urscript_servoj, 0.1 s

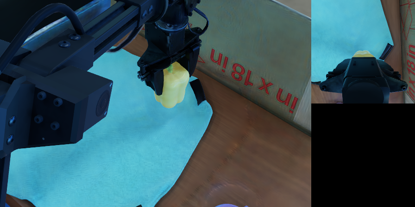R joints 17 28 -12 0 74 -65, 381 119 85, 0 0 -100, 99 -13 0, 42. Camera 31 -179 581, 47 43 -77, 68 -73 0
servoj([0.2997, 0.4811, -0.2038, -0.0019, 1.2904, -1.1378])
rq_move(45)

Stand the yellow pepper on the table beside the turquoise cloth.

servoj([0.2042, 0.4422, -0.1404, 0.0007, 1.2618, -1.1422])
rq_move(105)
